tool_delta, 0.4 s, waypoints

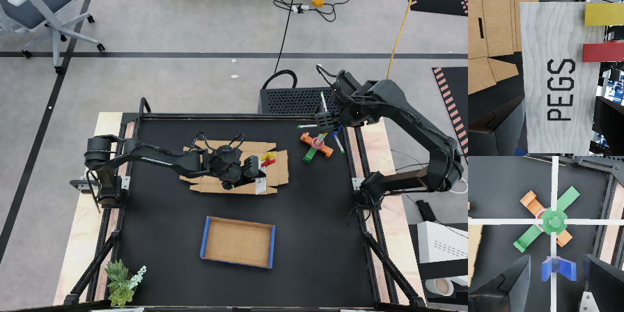R 340 793 478, -5 96 26, 98 -1 20, 40. L 79 889 330, 86 50 -1, 50 -86 -1, 54. Camera 1025, 0 91 42, 100 0 0

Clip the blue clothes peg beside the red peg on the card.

R499500502500500501498 L500500500500500500458
